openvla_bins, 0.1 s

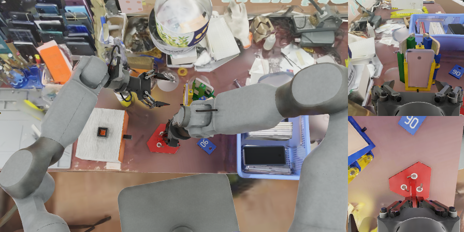R -37 75 1182, -36 20 91, -8 97 -25, 10. L -20 -83 1162, 81 14 57, 1 97 -25, 89. Camera 1228, 0 -25 -97

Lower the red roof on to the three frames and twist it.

128 125 117 128 128 128 0 128 128 128 128 128 128 255
